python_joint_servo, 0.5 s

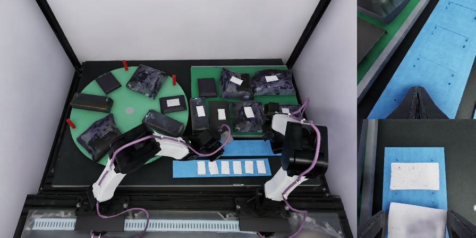R joints -8 97 47 -36 33 79, 254 -432 29, -1 -55 -83, -100 -2 3, 56. L joints -62 125 70 12 -1 0, 251 -169 16, 35 -64 -68, -88 -47 0, 0. Camera -166 -7 965, 51 2 -86, 2 -100 -2
right.servo_j([-0.132, 1.691, 0.814, -0.625, 0.578, 1.383])
right.gripper.move(0.056)
left.servo_j([-1.084, 2.180, 1.214, 0.210, -0.011, 0.000])
left.gripper.move(0.000)

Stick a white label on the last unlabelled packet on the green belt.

right.servo_j([-0.130, 1.638, 0.851, -0.700, 0.581, 1.381])
right.gripper.move(0.051)
left.servo_j([-1.086, 2.186, 1.211, 0.180, -0.011, 0.000])
